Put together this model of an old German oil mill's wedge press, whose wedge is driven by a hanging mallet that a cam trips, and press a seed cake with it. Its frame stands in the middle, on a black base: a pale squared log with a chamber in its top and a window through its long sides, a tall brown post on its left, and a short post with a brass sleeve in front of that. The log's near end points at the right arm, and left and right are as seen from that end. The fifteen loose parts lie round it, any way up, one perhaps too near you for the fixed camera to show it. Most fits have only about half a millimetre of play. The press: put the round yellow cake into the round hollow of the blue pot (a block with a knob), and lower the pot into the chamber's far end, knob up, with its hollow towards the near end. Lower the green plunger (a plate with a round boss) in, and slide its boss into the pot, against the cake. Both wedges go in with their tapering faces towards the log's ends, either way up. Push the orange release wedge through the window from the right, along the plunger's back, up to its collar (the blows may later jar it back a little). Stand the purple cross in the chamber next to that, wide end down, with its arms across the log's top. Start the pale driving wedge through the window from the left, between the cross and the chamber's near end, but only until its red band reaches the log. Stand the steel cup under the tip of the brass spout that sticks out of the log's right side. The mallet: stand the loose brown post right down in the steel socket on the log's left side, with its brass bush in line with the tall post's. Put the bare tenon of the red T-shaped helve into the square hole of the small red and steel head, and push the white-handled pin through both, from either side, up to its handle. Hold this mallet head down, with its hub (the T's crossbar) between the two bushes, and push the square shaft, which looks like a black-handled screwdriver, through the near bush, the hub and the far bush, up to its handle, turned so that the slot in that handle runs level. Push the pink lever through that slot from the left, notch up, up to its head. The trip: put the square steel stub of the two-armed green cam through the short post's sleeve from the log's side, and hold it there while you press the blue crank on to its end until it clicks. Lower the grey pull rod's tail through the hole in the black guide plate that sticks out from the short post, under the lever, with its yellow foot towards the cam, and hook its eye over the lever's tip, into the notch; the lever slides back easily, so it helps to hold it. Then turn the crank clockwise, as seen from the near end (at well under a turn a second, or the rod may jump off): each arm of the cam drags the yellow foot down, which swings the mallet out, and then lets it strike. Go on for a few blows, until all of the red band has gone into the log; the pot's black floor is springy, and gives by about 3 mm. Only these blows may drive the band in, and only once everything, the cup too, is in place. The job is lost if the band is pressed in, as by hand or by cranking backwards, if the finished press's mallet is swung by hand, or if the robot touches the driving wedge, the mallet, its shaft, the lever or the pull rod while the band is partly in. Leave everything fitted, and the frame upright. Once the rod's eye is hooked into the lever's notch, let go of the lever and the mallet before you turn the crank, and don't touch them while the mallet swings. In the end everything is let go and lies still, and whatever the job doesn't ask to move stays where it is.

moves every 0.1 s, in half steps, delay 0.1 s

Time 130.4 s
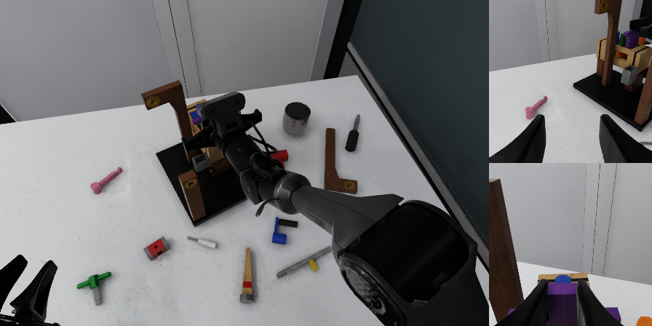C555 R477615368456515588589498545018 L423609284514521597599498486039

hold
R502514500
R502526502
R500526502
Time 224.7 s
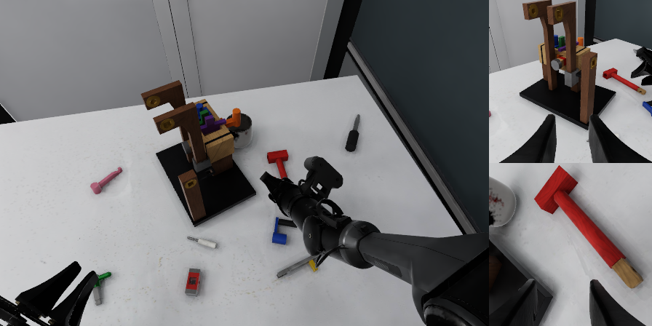C555 R518650339483567572576555467034 L442609281538518591592499461024

R527502519525476458500
R526502517523474457500
R520504514523474457500
R516504511523474457500
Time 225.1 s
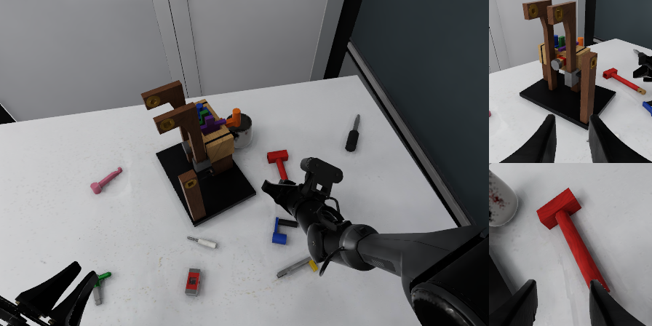C555 R522650341487561578590540484034 L442609281538518591592499461024

R513504508523474459500
R511504506523472459500
R507506507523472459500
R507508507523472459500
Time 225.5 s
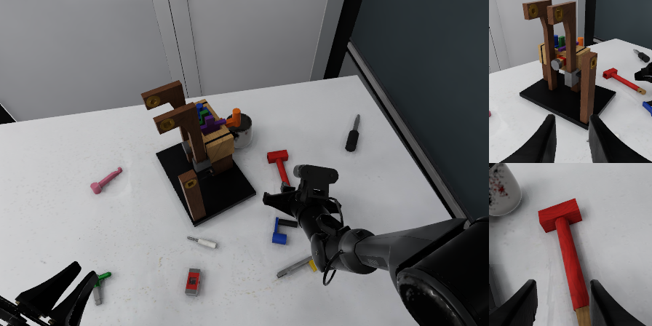C555 R524652341487554583598521501034 L442609281538518591592499461024

R502510511519478469500
R502512512514486478500
R500514514510492488500
R500514514508494491500
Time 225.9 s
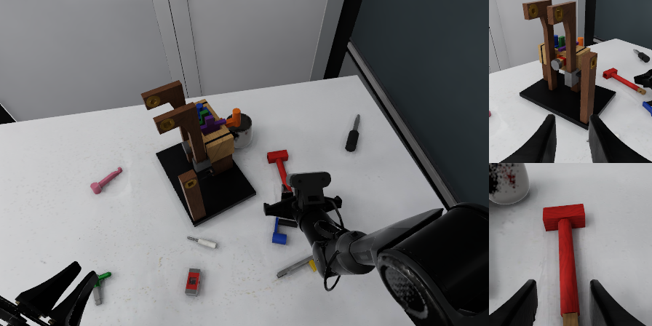C555 R525654342486549586599505513034 L442609281538518591592499461024

R497512516508494491500
R497510518508492491500
R497506518507494493500
R498500514507496497500
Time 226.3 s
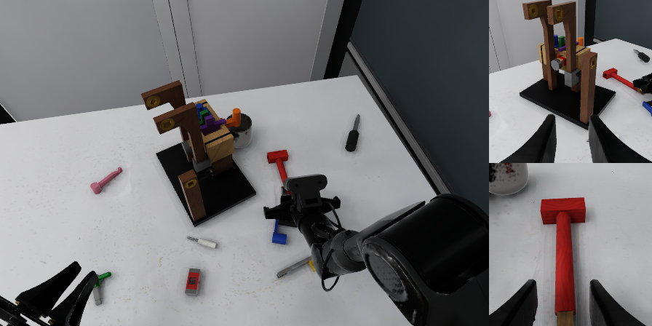C555 R525657343486549586599501516034 L442609281538518591592499461024

R496496511506496499500
R498494510506498499500
R498496510
R498496510
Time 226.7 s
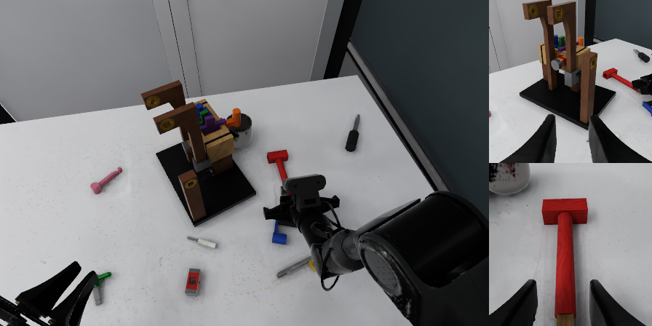C555 R525658343485548587599500517034 L442609281538518591592499461024

R499496508
R499496506
hold
hold
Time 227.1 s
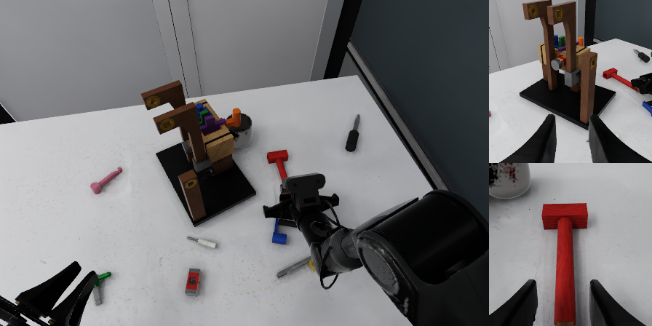C555 R524657344485546587599499517034 L442609281538518591592499461024

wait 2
R498506512
R496514524
R497512520
R497512518498498500500
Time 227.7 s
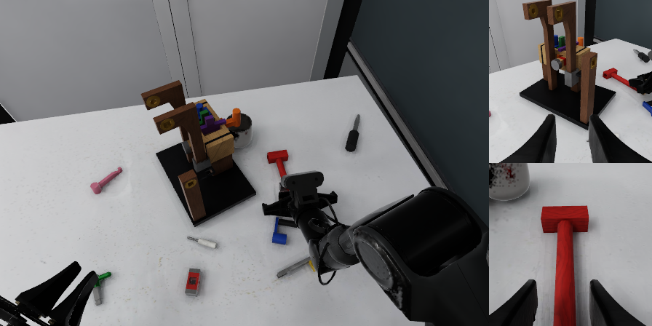C555 R524658347485546588598499517034 L442609281538518591592499461024

R497512518
R497514518
R498514510
R499514508
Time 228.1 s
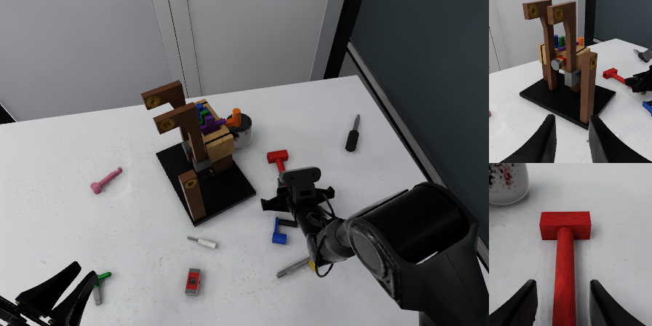C555 R523659350484545588598499518034 L442609281538518591592499461024

R498514510
R499514508
R499514508
R499514508
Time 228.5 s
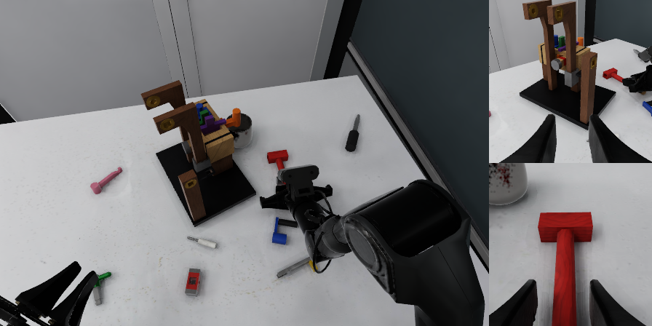C555 R523660352484545588598499518034 L442609281538518591592499461024

R499512506
R500510502
R500508498
R502508498
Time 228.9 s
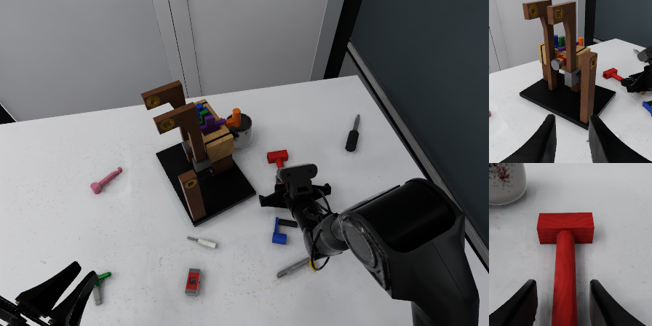C555 R523661353484545588598499518034 L442609281538518591592499461024

R503508496
R500506498
hold
hold
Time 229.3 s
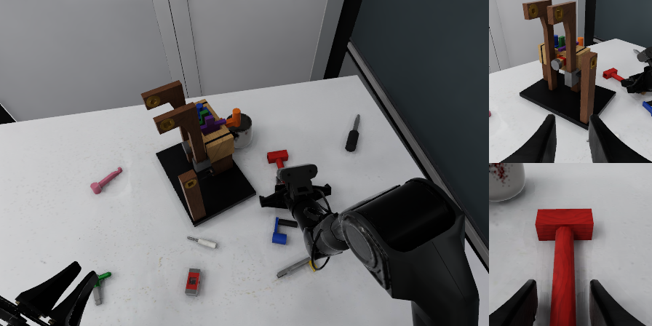C555 R523662353484547587598499518034 L442609281538518591592499461024

hold
hold
hold
R500498500500500498466
R500500500500500498466
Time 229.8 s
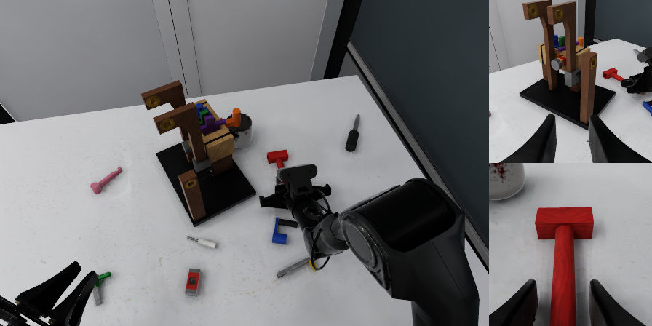C555 R523662353484547587598499518027 L442609281538518591592499461024

R500500500500500500481
R498500500500500500485
R498498500500500500485
R500498500500500500485
R498470498 L503498509491498492500
R497440495502498498490 L503498519484494485500
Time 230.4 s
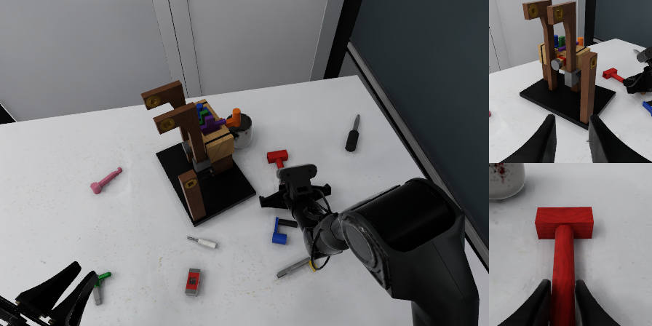C555 R523662353484547587598498519015 L442609281538518591592498461024

R497420495 L504494525481490481500
R486424475508488491490 L505488529477488478500
R475436455511478484490 L507486532474486475500
R477460456509480483490 L506488525479490480500
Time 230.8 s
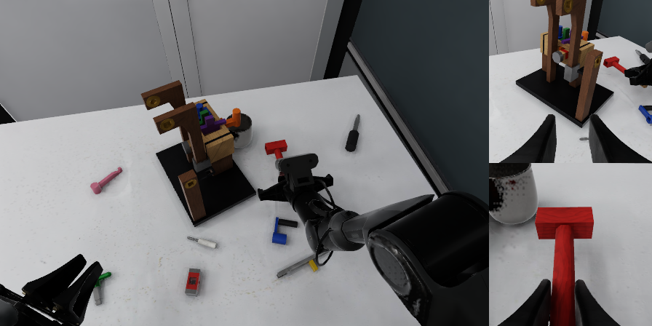C555 R521650351482545587597495523015 L442609285535526590593483468024

R468468448512474480490 L512490522477492478500
R464470439516470478490 L520490524474492473500
R459468428520464477490 L526490527469490468500
R456466424522460475490 L526492527467488468500
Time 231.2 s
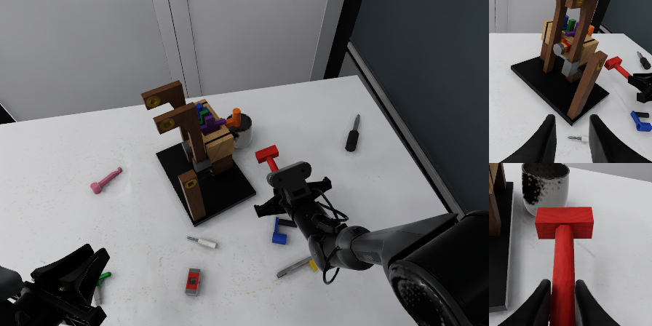C555 R516647342475544586592484535015 L444609289535533588592470475024

R456466424524460478490 L526494527465488468508
R455468421526460478490 L528494525465488468508
R469474446520472487490 L522494516475492478500
R471474444520472489490 L522494514477490478500
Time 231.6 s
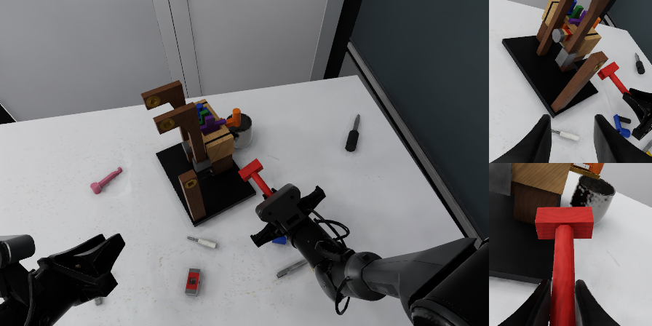C555 R509643330462539584580468551015 L448609293535544583587451489031

R468470438522470488490 L522494516473488477500
R473474447518476491490 L518492513479490480500
R469470444520474489490 L520494514477488482500
R468464438522472490490 L524494514475490482500
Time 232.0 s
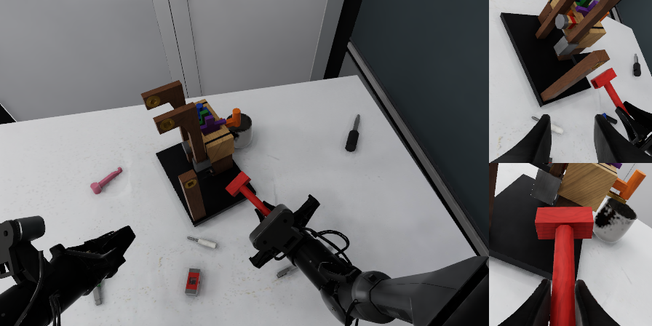C555 R505641321452535581569458559015 L451610295536551578580441502031

R474468447520476491490 L520494512480490484500
R471462446522476490490 L523494510478492484500
R465454445526474490490 L529494511475490480500
R470458452522478492490 L525492510480492484500
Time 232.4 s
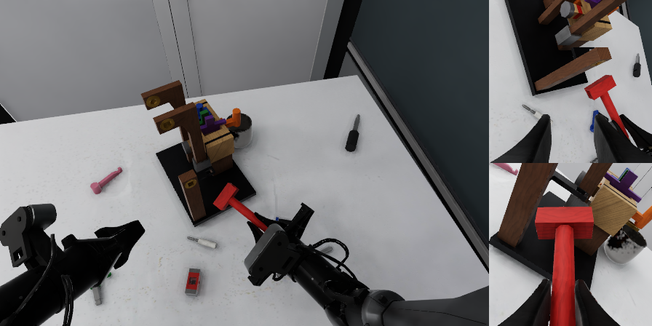C555 R500636312443531577557448563015 L455611297536558573575435515031

R467454456521482493490 L527492507481492483500
R463448455521484493490 L530494505479494482500
R461444453524484492490 L532492503477494482500
R475460469515488494490 L542492503471494479500
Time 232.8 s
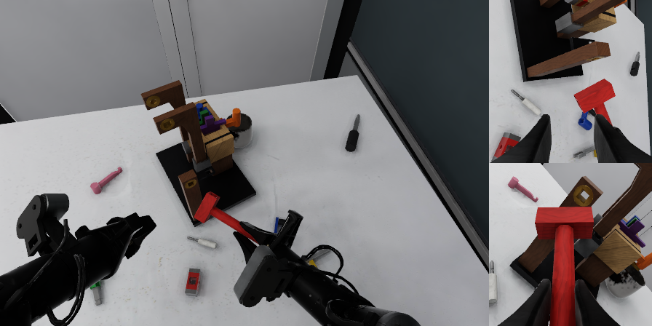C555 R493628304435524572546437563015 L459611298539563567567431526031

R490476488508494499490 L548492502468492476500
R498488498 L552494503464490474500
R500492500 L553496501462488473500
R500492500 L555498501462488475500
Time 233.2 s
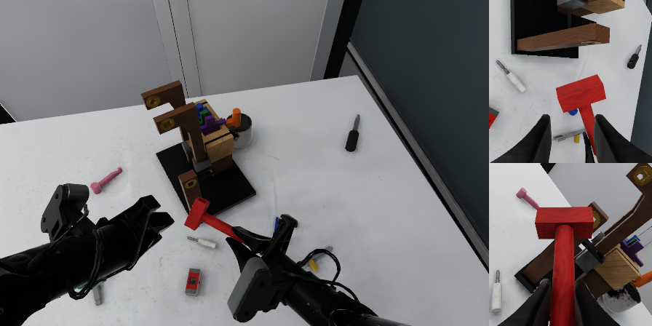C555 R491626302433523571542433561015 L467611298544570557557430542031

R498492500 L555498499461490477500
R500492500 L541496499472492483500
R500492500 L532502501482496489500
R500494500 L525506506489498492500
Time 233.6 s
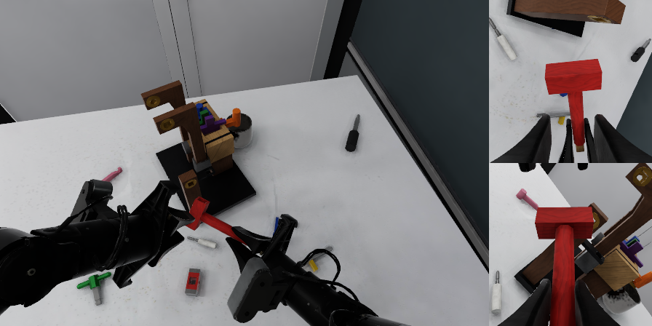C555 R491625302433522571542433561015 L474613299548574546546434559031

L525506508493498495500
L523504508495498495500
L519500507497498495500
L516498511
